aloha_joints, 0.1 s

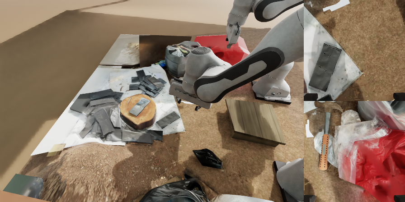R joints 0 -39 1 -159 0 121 45, 330 -297 325, 1 -1 -100, 2 -100 1, 78. L joints -15 11 -6 -131 2 142 131, 496 121 183, 0 1 -100, -95 30 0, 77. Camera 534 683 749, 17 -68 -71, -97 -25 1
[-0.259, 0.197, -0.099, -2.291, 0.040, 2.486, 2.282, 0.99, 0.007, -0.680, 0.020, -2.771, 0.002, 2.104, 0.788, 1.00]

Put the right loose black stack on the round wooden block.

[-0.260, 0.202, -0.099, -2.283, 0.040, 2.482, 2.282, 0.99, 0.007, -0.680, 0.020, -2.771, 0.002, 2.104, 0.788, 1.00]
